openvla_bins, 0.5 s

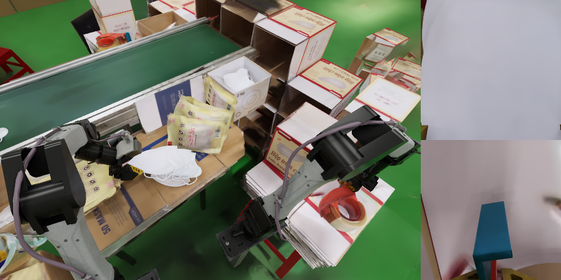R 454 150 764, -6 59 81, 66 63 -40, 5. L -242 76 771, 70 26 67, 24 79 -56, 67. Camera 726, 1 -60 -80

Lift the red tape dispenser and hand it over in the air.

130 118 114 128 128 127 0 128 134 135 128 128 128 251
